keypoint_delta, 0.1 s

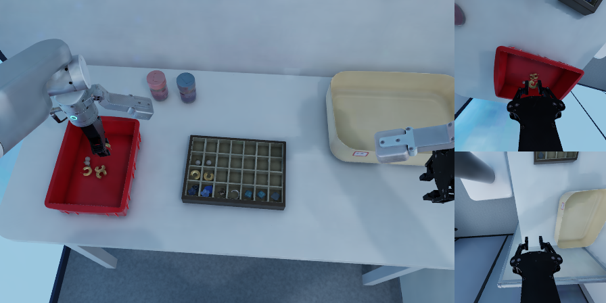R 353 593 231, 0 100 0, 7 0 100, 29. L -285 750 389, -1 100 -1, 26 -1 -97, 23. Camera 862, 0 89 45, 100 0 0

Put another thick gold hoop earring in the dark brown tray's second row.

R500500500500500496500500505 L501498501499500505501500496
